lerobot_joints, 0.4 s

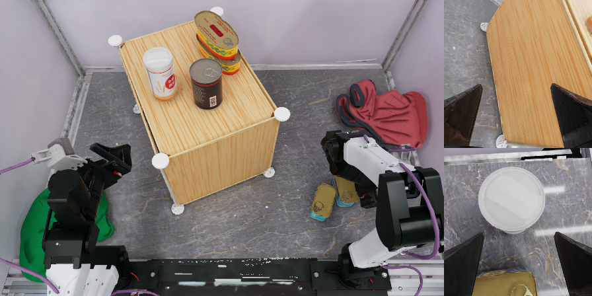R joints 7 89 51 -71 58 111, 208 -404 95, -7 -86 -51, -100 6 3, 84. L joints 0 21 33 -23 -2 -35, 237 292 254, 98 4 -20, 15 -82 56, 84. Camera -156 1 961, 50 3 -86, 1 -100 -3
{"right_j1.pos": 7.4, "right_j2.pos": 89.3, "right_j3.pos": 51.0, "right_j4.pos": -71.0, "right_j5.pos": 57.5, "right_j6.pos": 110.6, "right_grip.pos": 100, "left_j1.pos": -0.3, "left_j2.pos": 20.9, "left_j3.pos": 33.3, "left_j4.pos": -23.1, "left_j5.pos": -2.3, "left_j6.pos": -34.8, "left_grip.pos": 100}

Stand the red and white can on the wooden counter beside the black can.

{"right_j1.pos": 2.0, "right_j2.pos": 89.5, "right_j3.pos": 45.6, "right_j4.pos": -55.9, "right_j5.pos": 59.0, "right_j6.pos": 101.5, "right_grip.pos": 100, "left_j1.pos": -0.3, "left_j2.pos": 20.9, "left_j3.pos": 33.3, "left_j4.pos": -23.1, "left_j5.pos": -2.3, "left_j6.pos": -34.8, "left_grip.pos": 100}
